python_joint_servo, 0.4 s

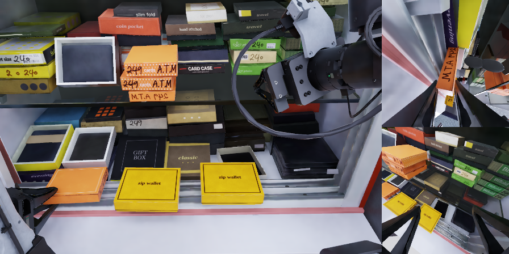R joints 14 40 58 -44 -9 -18, 232 -146 315, 82 37 -42, 49 -84 21, 97. L joints 73 91 24 -47 71 24, 189 301 59, 87 -41 -29, 28 -10 96, 33. Camera -228 -9 495, 85 3 -52, 4 -100 -1
right.servo_j([0.244, 0.690, 1.018, -0.772, -0.164, -0.316])
right.gripper.move(0.097)
left.servo_j([1.268, 1.593, 0.418, -0.824, 1.247, 0.418])
left.gripper.move(0.033)

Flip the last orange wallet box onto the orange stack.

right.servo_j([-0.429, 0.663, 1.108, -1.096, -0.750, -0.449])
right.gripper.move(0.098)
left.servo_j([1.264, 1.589, 0.413, -0.773, 1.273, 0.403])
left.gripper.move(0.012)
